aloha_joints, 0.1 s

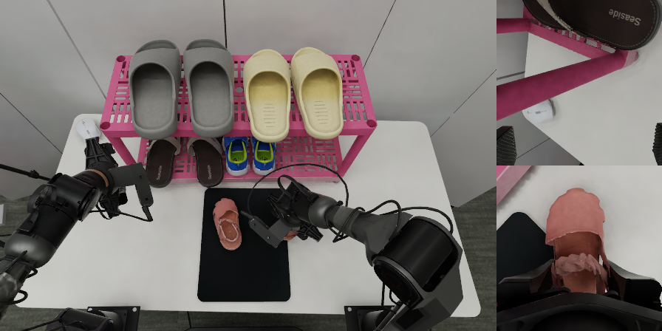R joints 41 106 -55 -14 44 -86, 252 -133 58, 11 -13 -99, -68 -73 2, 59. L joints -14 70 -49 21 40 51, 314 286 240, 60 11 -79, -76 -20 -61, 80. Camera 2 -3 866, 46 -1 -89, 0 -100 1
[-0.241, 1.222, -0.851, 0.370, 0.702, 0.892, 0.80, 0.716, 1.854, -0.951, -0.246, 0.772, -1.493, 0.59]

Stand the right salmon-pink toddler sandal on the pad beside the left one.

[-0.241, 1.222, -0.851, 0.370, 0.702, 0.892, 0.81, 0.784, 1.864, -0.979, -0.282, 0.738, -1.637, 0.20]
